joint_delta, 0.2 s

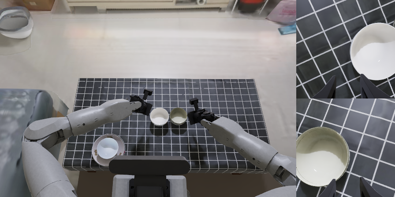R joints -39 -61 70 105 -87 -34 -25, 557 -234 116, 48 25 -84, 34 -94 -8, 29. L joints 65 39 -92 -97 117 38 -43, 577 27 144, 27 -25 -93, -41 -90 12, 29. Camera 61 -8 1307, 45 2 -89, 1 -100 -2

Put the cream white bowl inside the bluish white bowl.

R500500500500500500500501 L499490497514498506503501
